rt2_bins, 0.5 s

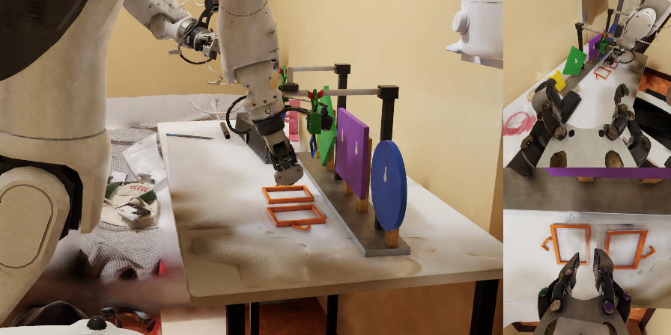R 415 73 53, 34 2 -94, 6 -100 0, 25. L 323 399 273, 61 -76 -23, -78 -63 2, 99. Camera 215 -1115 445, 10 95 -29, 99 -10 0

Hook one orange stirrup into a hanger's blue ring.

0 131 129 110 128 128 128 204 128 128 128 128 128 128 42
